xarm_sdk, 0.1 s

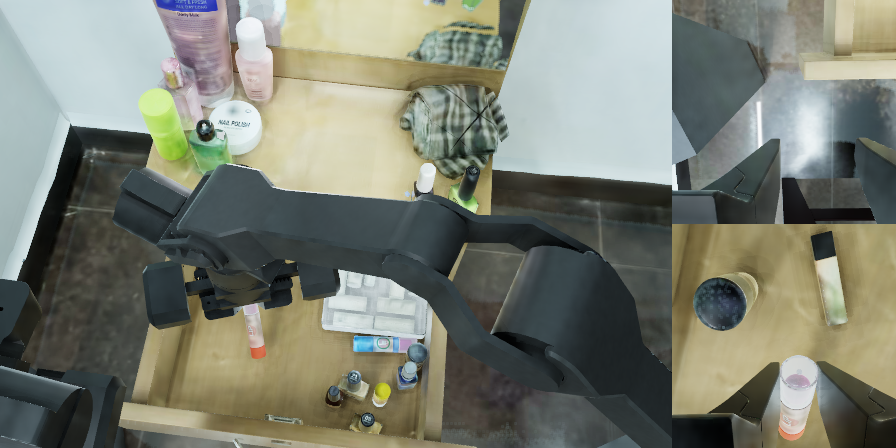R 169 70 -47, 9 6 -99, 34 -94 -2, 13. L 2 201 100, 14 1 -99, 1 -100 -1, 32. Camera -75 -60 684, 43 6 -90, 14 -99 0
right.set_servo_cartesian([169.2, 70.1, -46.8, -178.6, -6.2, 19.8])
right.set_gripper_position(131)
left.set_servo_cartesian([1.8, 200.8, 100.3, -179.3, -7.9, 0.2])
left.set_gripper_position(318)

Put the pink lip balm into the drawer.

right.set_servo_cartesian([142.4, 65.3, -80.4, -180.9, 0.0, 16.8])
right.set_gripper_position(67)
left.set_servo_cartesian([1.8, 200.8, 100.2, -179.2, -7.9, 0.1])
left.set_gripper_position(327)
